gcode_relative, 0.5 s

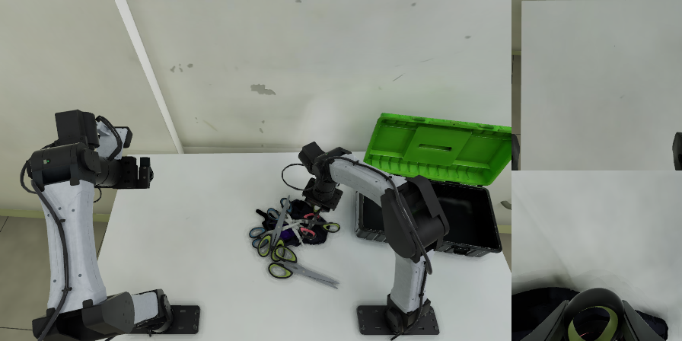R 318 -134 32, -1 -1 -100, -50 -87 1, 31. L 274 350 302, 46 -2 -89, -1 -100 2, 98. Camera -98 35 918, 53 3 -85, 1 -100 -3

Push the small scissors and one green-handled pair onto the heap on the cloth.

T1 G91 G1 X0.6 Y1.7 Z-0.1 A0.2 B-0.6 C0.0 S50.3
